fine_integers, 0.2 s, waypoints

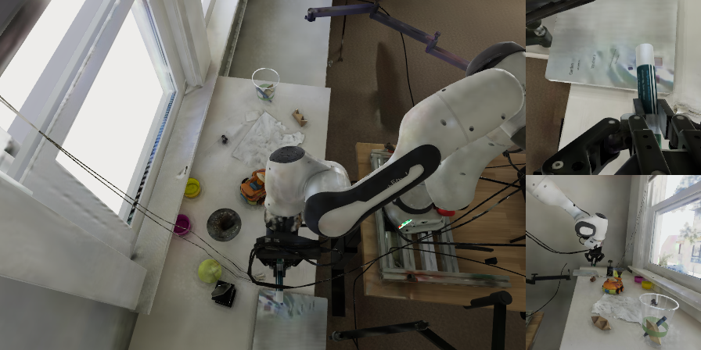R 438 305 98, -1 50 -86, 100 5 2, 19. Camera 464 476 974, 3 -45 -89, -100 -6 -1
43789,30541,9751,-18717,-19808,-5293,1880

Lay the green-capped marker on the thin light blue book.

43961,38070,6725,-18713,-18646,-5961,0
